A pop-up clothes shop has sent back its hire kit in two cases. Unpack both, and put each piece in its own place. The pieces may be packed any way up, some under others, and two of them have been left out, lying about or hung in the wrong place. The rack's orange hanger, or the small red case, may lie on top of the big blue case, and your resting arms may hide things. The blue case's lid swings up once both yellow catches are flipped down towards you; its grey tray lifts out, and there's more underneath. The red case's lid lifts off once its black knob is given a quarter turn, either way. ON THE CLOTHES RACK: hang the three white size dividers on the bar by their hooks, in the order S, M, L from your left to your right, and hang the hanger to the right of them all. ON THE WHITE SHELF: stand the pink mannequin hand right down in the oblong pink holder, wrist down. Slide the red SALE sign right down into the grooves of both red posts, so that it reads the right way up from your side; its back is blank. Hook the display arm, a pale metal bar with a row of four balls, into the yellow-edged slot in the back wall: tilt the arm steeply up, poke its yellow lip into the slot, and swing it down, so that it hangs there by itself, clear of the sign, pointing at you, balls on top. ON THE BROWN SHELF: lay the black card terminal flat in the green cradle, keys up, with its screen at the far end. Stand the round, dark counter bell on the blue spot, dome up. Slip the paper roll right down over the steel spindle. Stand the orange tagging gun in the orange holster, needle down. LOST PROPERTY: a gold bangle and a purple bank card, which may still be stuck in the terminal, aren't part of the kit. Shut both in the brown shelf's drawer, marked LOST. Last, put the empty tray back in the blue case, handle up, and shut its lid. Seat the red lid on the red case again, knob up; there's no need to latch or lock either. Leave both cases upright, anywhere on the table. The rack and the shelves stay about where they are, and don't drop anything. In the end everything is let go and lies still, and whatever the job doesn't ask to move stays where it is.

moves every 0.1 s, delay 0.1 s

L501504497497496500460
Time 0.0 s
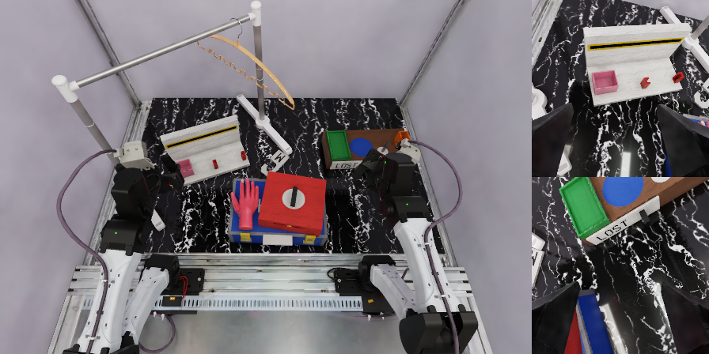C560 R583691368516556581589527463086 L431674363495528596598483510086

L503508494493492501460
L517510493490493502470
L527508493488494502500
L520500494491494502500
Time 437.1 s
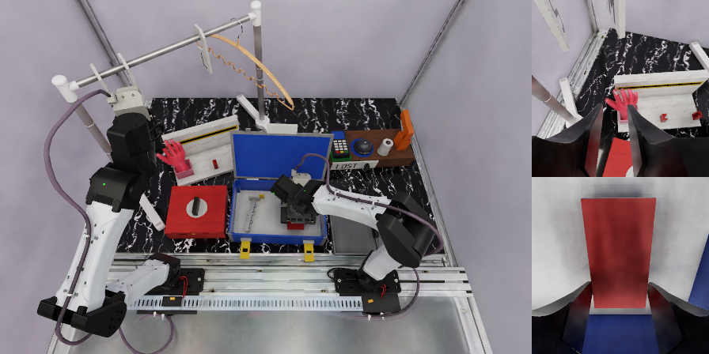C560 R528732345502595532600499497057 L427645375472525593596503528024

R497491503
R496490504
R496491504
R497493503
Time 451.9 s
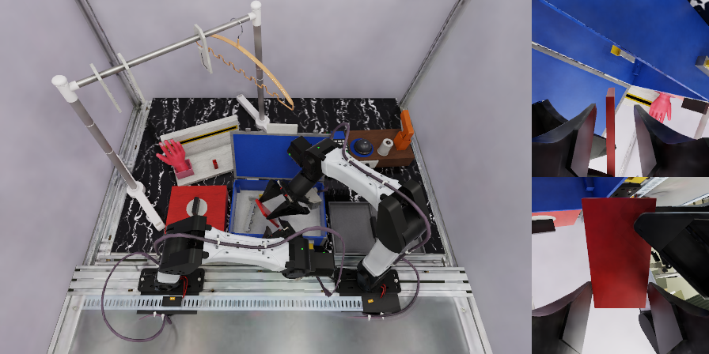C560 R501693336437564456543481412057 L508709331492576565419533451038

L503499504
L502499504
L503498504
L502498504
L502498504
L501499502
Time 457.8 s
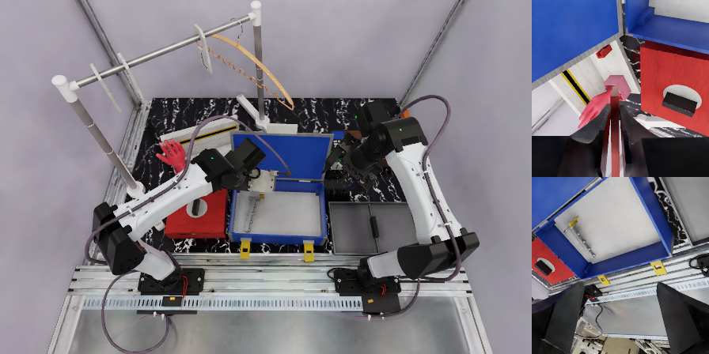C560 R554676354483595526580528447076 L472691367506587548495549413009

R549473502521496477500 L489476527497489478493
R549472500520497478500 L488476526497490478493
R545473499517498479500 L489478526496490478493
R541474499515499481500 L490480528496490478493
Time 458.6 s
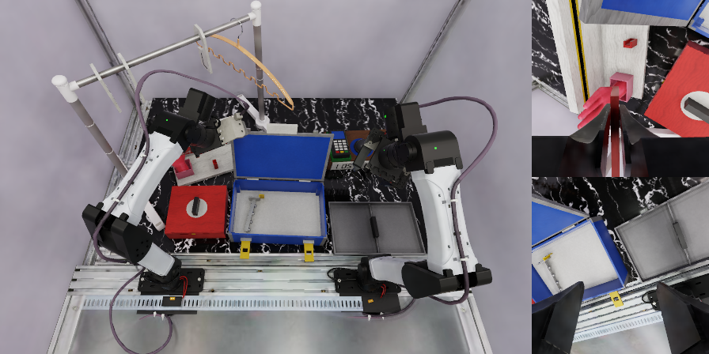C560 R572666353506589546588517456076 L458680384520585548533540415009

R508490503506501496500 L516497545501499476493
R507490503506501497500 L521498550504501476493
R507490503506501497500 L527502551506503477493
R507490503506501497500 L530504549506505478493
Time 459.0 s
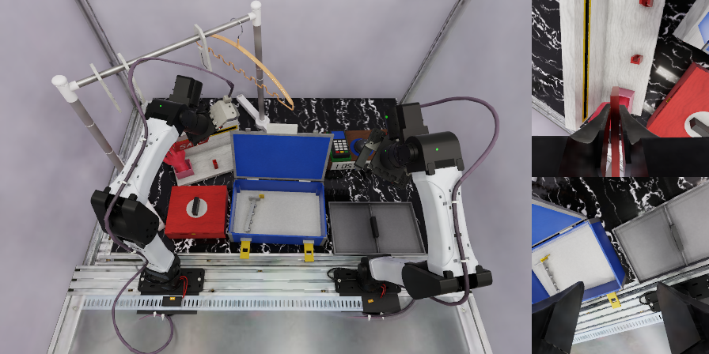C560 R573666353508588547588516456076 L457684396532583546544530415009

R506491503506501497500 L533507546506506479493
R504493503505501498500 L534509543505507480493
R502496504503500499500 L534512537503507482493
R500498504 L535516531501507483493
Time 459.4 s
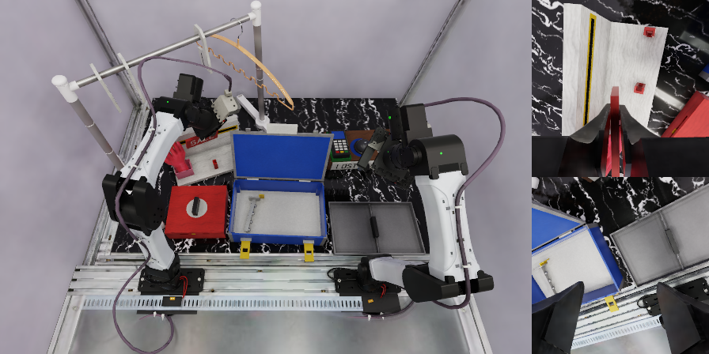C560 R574664353510586550588515456076 L463691405544579543545523414009

R499499504 L535520524498507484493
R499501503 L535522519497508485493
R499501502 L534523512495508487493
R499502501 L532522508495507489493
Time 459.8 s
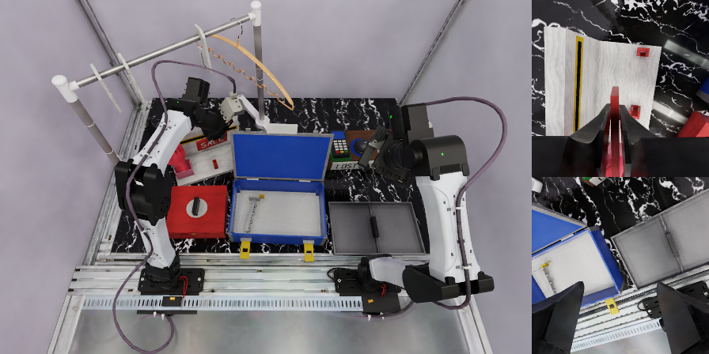C560 R574663353510585552589516456076 L469701409551578535542513410009

R499502501 L528516506496506490493
R499502501 L528511504497506491493
L528509502497506491493
L527508501497505492493
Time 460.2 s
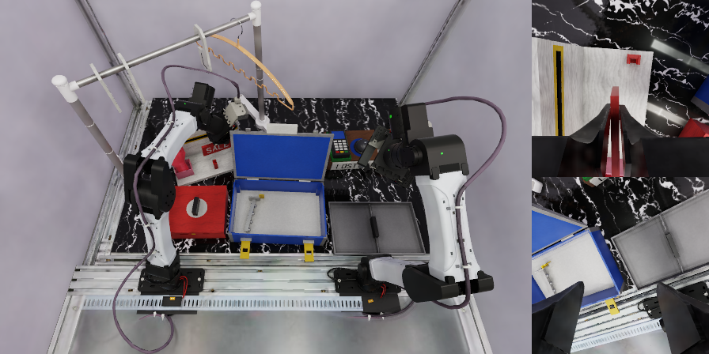C560 R574664354510585551589516456076 L472708408554579529540506409009

L525507501498505492493
L523505502498504492493
L521502503499504493493
L520504503499504493493
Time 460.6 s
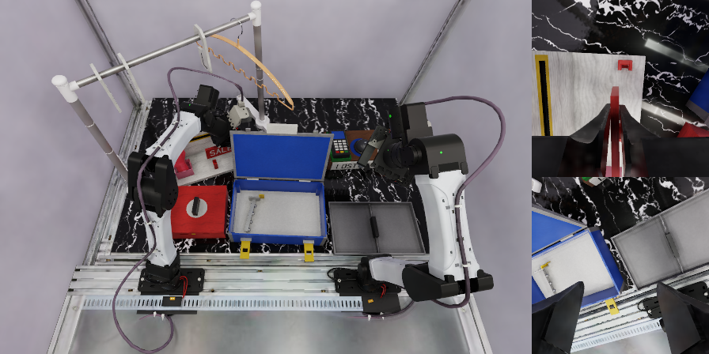C560 R574664354510585551589516456076 L474711408555580525539503408009

L520504502499504493493
L521504502499504493493
L521503502499504493493
L520502502499503493493
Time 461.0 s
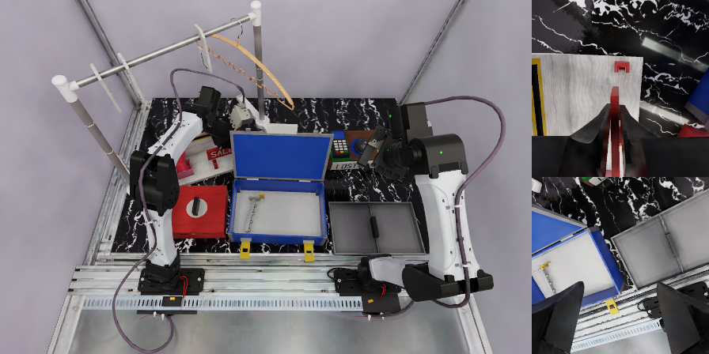C560 R574664354510585551588516456076 L475713407555580523538501407009

L518501503500503493493
L517498503500503493493
L516498504500503493493
L516498503500503493493
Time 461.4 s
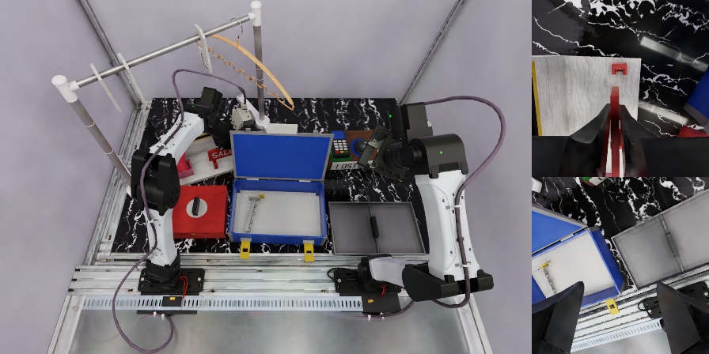C560 R574664354510586551589516456076 L476714407555580522537500407009

L515497504501502494493
L512495504502502495493
L507493504502501497493
L503495503
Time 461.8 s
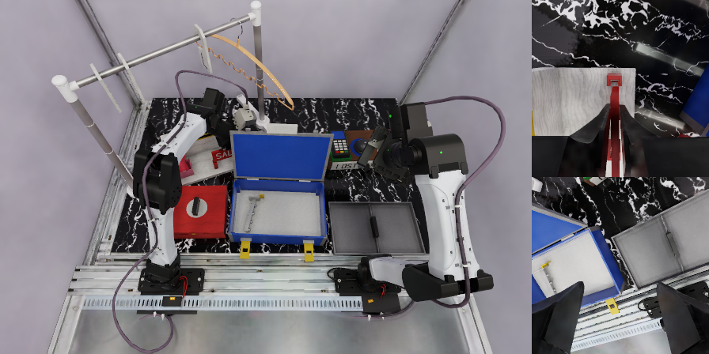C560 R574664354510586551589516456076 L479714407560577521535498406009

L499497502
L498501500
L498503499
L498503499
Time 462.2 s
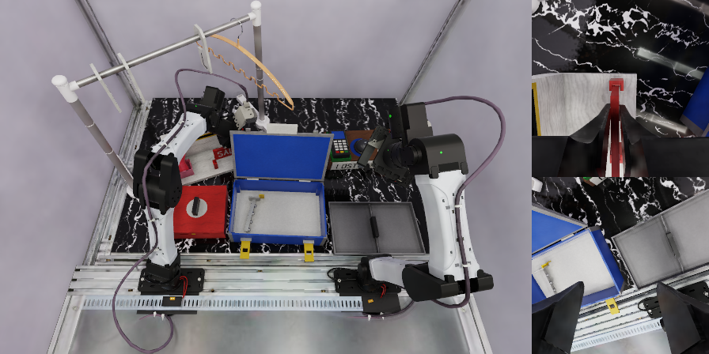C560 R574664354510586551589516456076 L480713408560577522535499406009

L498502499
L498502499
L498502499
L498502499
L498502499
L498502499
L498502499
L498502499
L498502499
L498502499
L498502499
L498501499
L498504499
L498507499
L498508499499500501493
L498510499
L498511499499501501493
L498510499
L499508499
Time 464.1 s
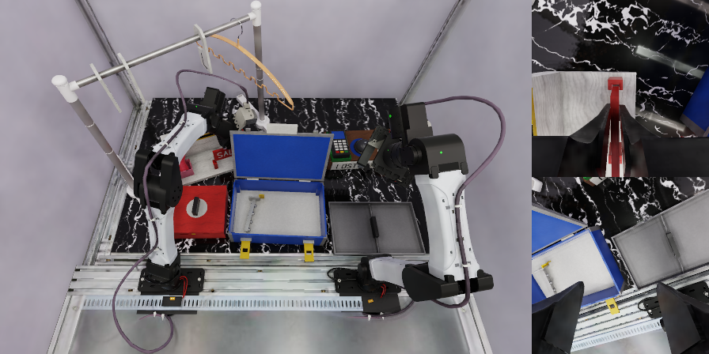C560 R574664354510586551589516456076 L480714408560577521535498406009

L499506499
L499504500
L499504500
L499504500
L499504500
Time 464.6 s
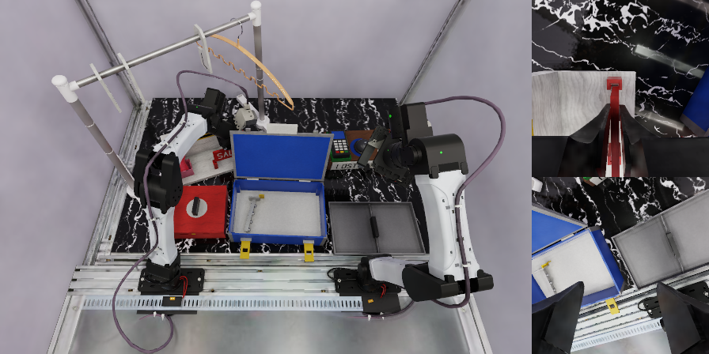C560 R574664354510586551589516456076 L479715407560578520535497406009

L500502501
L500500502
hold
hold
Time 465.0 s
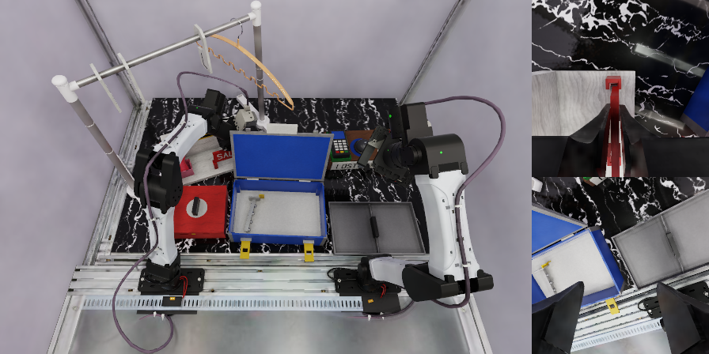C560 R574664354510586551589516456076 L479716407560578520534498406009

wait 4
L500501500
L500503501
L500506501
L500507501
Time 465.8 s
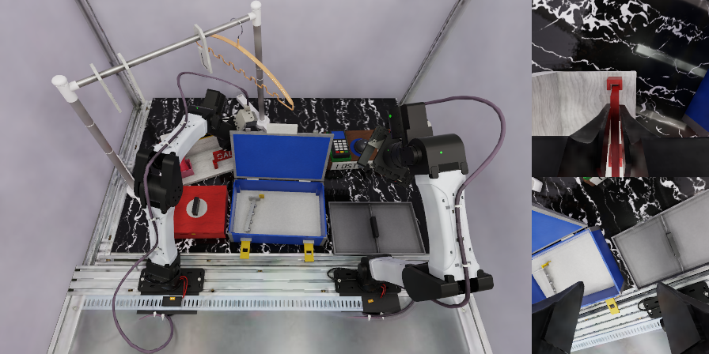C560 R574664354510586551589516456076 L479716408560578520534498406009

L500508500
L500507500
L501505500
L501503500
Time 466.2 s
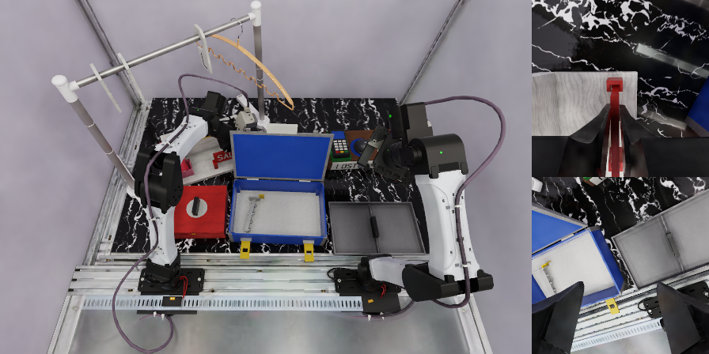C560 R574664354510586551589516456076 L479718408560578520534498406009

hold
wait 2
L500503501
L500506502501500499493
L500506502
